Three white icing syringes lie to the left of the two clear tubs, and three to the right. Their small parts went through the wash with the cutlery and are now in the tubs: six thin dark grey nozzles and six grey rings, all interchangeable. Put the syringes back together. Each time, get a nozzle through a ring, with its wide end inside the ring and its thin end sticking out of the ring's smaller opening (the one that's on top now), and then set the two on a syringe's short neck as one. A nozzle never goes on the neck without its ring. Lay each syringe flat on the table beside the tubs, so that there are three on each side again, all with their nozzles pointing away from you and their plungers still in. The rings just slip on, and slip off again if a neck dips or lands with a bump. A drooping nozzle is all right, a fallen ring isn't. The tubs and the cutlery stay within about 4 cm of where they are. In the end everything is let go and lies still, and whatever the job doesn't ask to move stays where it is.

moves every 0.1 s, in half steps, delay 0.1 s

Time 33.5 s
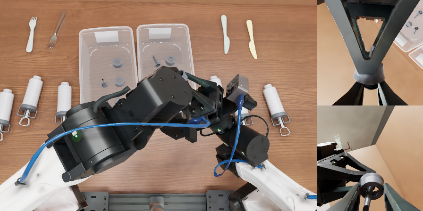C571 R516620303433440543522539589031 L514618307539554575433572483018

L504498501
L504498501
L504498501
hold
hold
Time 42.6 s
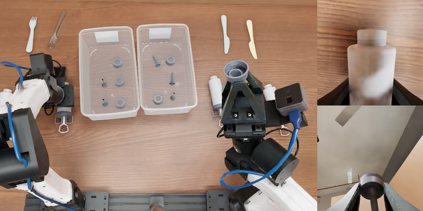C571 R533586291466412533517529594031 L430719327498598520600500509044

L498498501500500502494
L500498502500500500494
R498508501497500495500 L499476496500500500494
R495516503496502491500 L500456492500500500504
R492530506494506482500 L500426492
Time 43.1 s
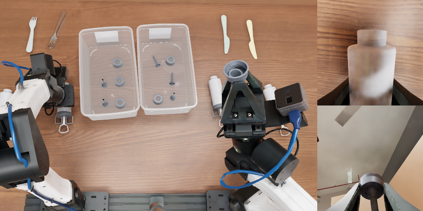C571 R533586291465412534517529594031 L430719325498598518600500509044

R488542507494508476500 L497400503510500502500
R487548509494508476500 L493396519518500502500
R482566516493512469500 L504394526528508505500
R478580521491514461500 L518396519530516505500
R481572518492514463500 L521410513528516505500
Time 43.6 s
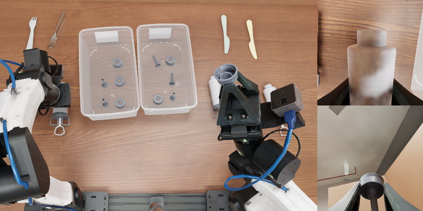C571 R530592293455419538523531592031 L431706322498598518600501509044

R482576514493514459500 L530412520533524508500
R480588516492514455500 L538418520537532509500
R478602521492514449500 L547420520541538510500
R478606521494514447500 L548428514541540510500
R485578513499510461500 L534456504525530506500
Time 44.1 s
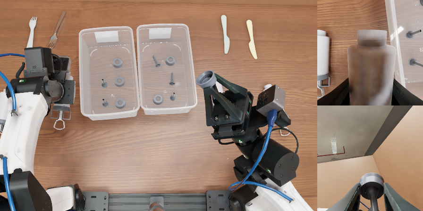C571 R526607297438437548537530588031 L438690325496592539600507493044

R487578511499510461500 L536462505525530508500
R487590518496510456500 L541460508529532509500
R492578515496508464500 L536462505525528506500
R492582515499508463500 L538458505527528507500
R491592518496508458500 L543458508531532508500
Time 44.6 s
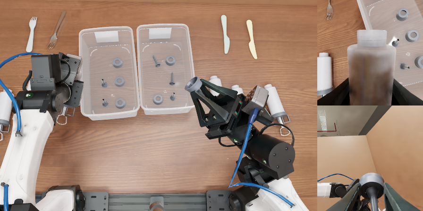C571 R523620300427456552547523585031 L445684327499584554597515479044

R496582516496508464500 L538466505525528506500
R496582516499506461500 L540462504527530507500
R498590516498504456500 L548458507531534508500
R499576514498504465500 L541464502523530506500
R499572512501502463500 L545462503525532506500
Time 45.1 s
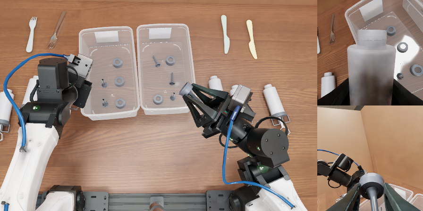C571 R522635303420478556554516583031 L452678329504574568591525467044

R500584518496502456500 L550458506532536506500
R503586521493502451500 L561454504537540507500
R504566519501500453500 L564452501539542509500
R504542515505498462500 L564458499538544511500
R505532514508498467500 L564460499538544511500
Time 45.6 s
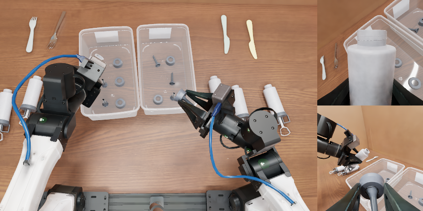C571 R521653306418508557557511581031 L461670332515557580582538457044

R506516510510498478500 L564466497538544511500
R506508508510498484500 L567470496539544509500
R507502506506500491500 L570478492539546509500
R507500504505500495500 L571486488537546509500
R507498504 L572496485537546509500
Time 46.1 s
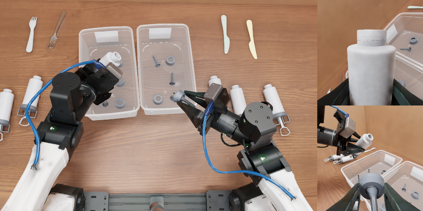C571 R522657308418516555556502583031 L473665334532535588569555453044

R505498503 L572508485535546509500
R505498503 L575520481533546508500
R505498503 L576526477531546508500
R506498501 L582526468531546508500
L585524463531546510500
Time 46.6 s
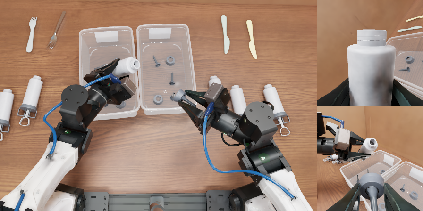C571 R522656308419516556557501582031 L486664334553512584556570455044

L580520460525538508500
L567512461518530509500
L554506464515522506500
L542500471513516505500
L532500477507510504500
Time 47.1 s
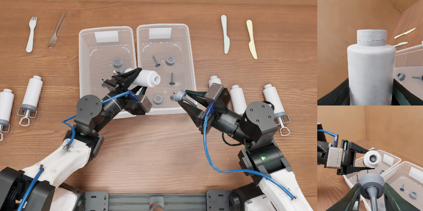C571 R522657308419517556556501583031 L500667328568502573545578456044

L523498481505506503500
L518494484505504503500
L513494487
L512492486
L512490486
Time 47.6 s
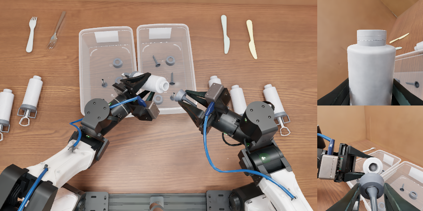C571 R522657308419517556556501583031 L505667325572502570542578454044

L512488486
L505484489506500499500
L499484494506500499500
L497484495506500499500
L498484493506500499500
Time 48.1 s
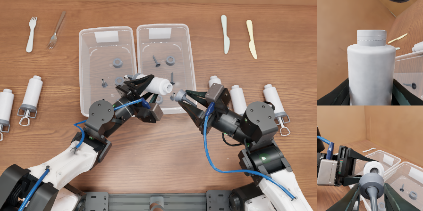C571 R522656308419516556556500583031 L507668324571503570542578454044

L498484493506500499500
L498484491506502499500
L499488494
L501496496
hold
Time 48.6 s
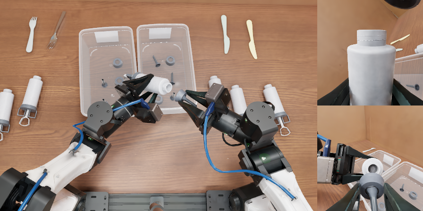C571 R522656308419516556556500583031 L507666323571501571542579456044

hold
L502494492501498504500
L505488487501498506500
L508476483505496505500
L505470487507494506500
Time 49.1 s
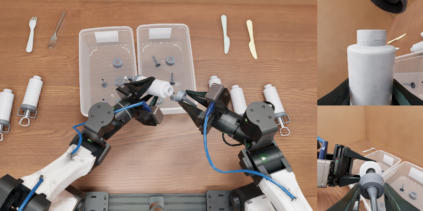C571 R522656308419516556556500583031 L508666321572504570539580455044

L511476490505492503500
L516476494506494501500
L517478498504494499500
L516480500504494499500
L512476503505494497500
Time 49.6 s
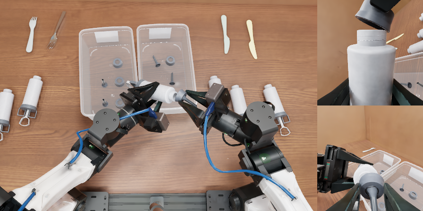C571 R523656308419516556557500582031 L510665317570507571537582456044

L514476501505498497500
L515478499
L517480498505502497500
L517484496505504497500
L518488494505504497500
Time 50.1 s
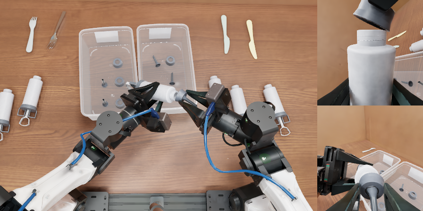C571 R523656308419516556557500582031 L510665317567507574538582458044

L520492493505506497500
L521496491503508497500
R498504500 L521502489501508496500
R498504500 L521504489500510498500
R500504502 L521504489500510498500
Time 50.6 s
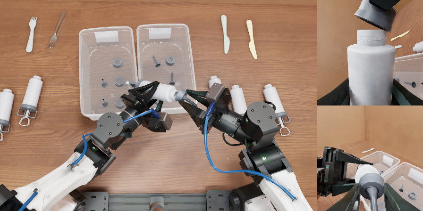C571 R523656308419516556557500582031 L510664318566504575540583461044

R500504502 L521504489498510500500
R500504502 L521504489498510500500
R500504502 L521504489498510500500
R500504502 L521504489498512500500
L519500488500512498500
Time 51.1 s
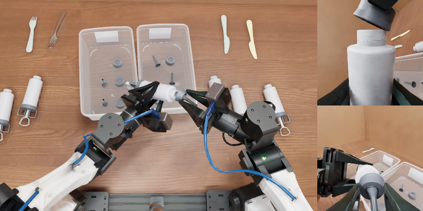C571 R523656308419516556557500582031 L510665318565504576540583461044

L519498488500512498500
L517496488500512500500
L515496487500510500500
L515496487500510500500
L515496487500510500500
L515496487500510500500
L515496487502510500500
L515494487502510500500
L515496489502510500500
L515496489502510500500
L515496487502510500500
L505492495502510500500
L495488503502510500500
L490486506502510500500
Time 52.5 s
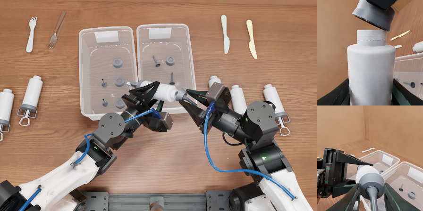C571 R523656308419516556557500582031 L511666318566505575540582460044

L487482509502508499500
L482472516505500497500
L476468523507494496500
L471466528507490496500
L465460533509488496500
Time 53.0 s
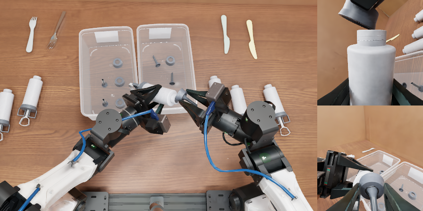C571 R523656308419516556557500582031 L512668316573508568535581453044

L462460536509486496500
L462458538511484497500
L462456538512482495500
L464456539512478495500
L464458539512478495500
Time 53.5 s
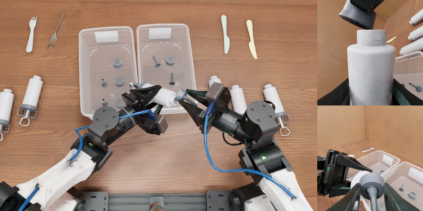C571 R523656308419516556557500582031 L511668316576509564532581451044

L464458539512476495500
L464458539512476495500
L467464535509478496500
L472476530505480497500
L478494521502484500500
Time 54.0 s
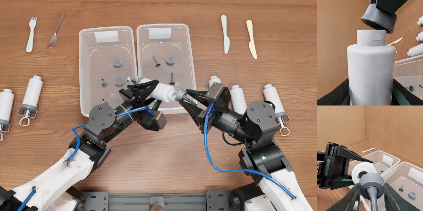C571 R523656308419516556557500582031 L510663318574504567536582455044

L484506515498488501500
L489508510498492501500
L495508505
L498508501
L500508500
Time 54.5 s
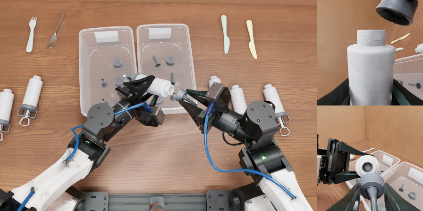C571 R523656308419516556557500582031 L507662321570503572539582459044

L500508498
L500508498
L500506498
L500506498
L500504498
hold
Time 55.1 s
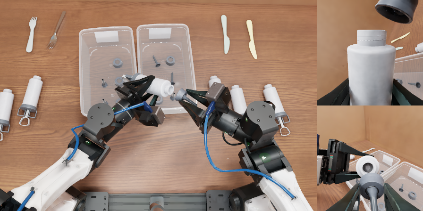C571 R523656308419516556557500582031 L507662321570504572539582458044

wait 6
L506504501499502498500
L509506504
L515508506498504493500
L517510504498504491500
L524506495498504493500
L528506486495504497500
L529502482
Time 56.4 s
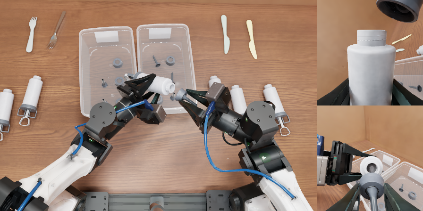C571 R523656308419516556557500582031 L509663322570501571541581458044

L527500484
L518498492
L514496495
L512496495
L514500493
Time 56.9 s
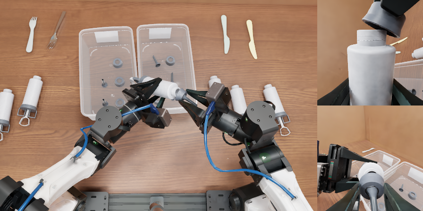C571 R523656308419516556557500582031 L512664319571502570541580457044

L512504493
L510508492
L512512493
L513516491
L511520488
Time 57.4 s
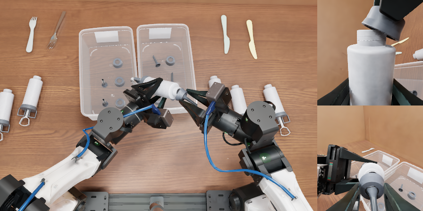C571 R523656308419516557557500582031 L513663319570501572542581458044

L511520488
L511520488
L511518488
L509516488
L509516488
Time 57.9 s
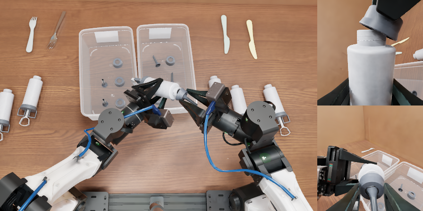C571 R523656309419516557557500582031 L513664319570501572542581458044

L508512492
L505508495
L503508497
L503508497
L503506497
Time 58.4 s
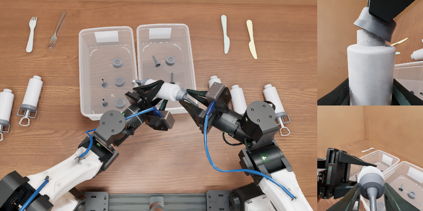C571 R523656308419517557557500582031 L513665319570501572543580458044

L503506497
L503506497
L503504497
L502504499
L502504499
L502504499
L502504499
L502502499
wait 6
L500498498506504510500
L500494500512504517500
R499494498 L500484502519506523500
R498488500 L499470504526508527500
R500486500 L501466504528510527500
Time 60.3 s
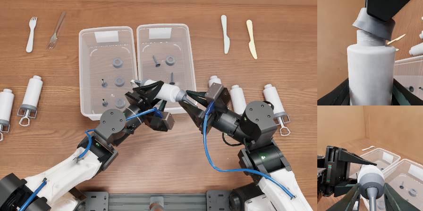C571 R523658308419518556557502582031 L513666319570505571536584459044

R500486500 L501466504530510528500
R500488500 L503466503530510528500
R500488500 L504466501528508527500
R500488500 L504464501527508525500
R500488500 L504462501525508523500
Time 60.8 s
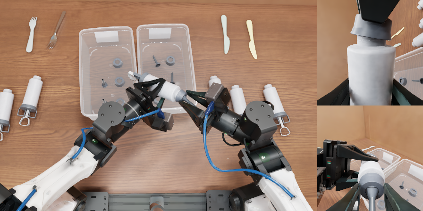C571 R523658308419518556557502582031 L513663319572510569519593468044

R500488500 L503466503524506520500
R500490500 L501468504522504518500
R500490500 L497474505516504510500
R500490500 L492480506510502502500
R500492500 L492484506506500499500
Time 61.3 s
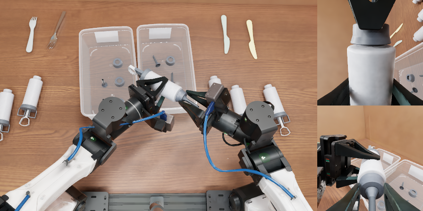C571 R523658308419518556557501582031 L514661319573512567507597475044

R500492502 L492486506
R500492502 L492486506
R500494502 L492486506
R500494502 L492486506
R501494502 L492486506
R501494502 L495486505
R501494502 L497488505
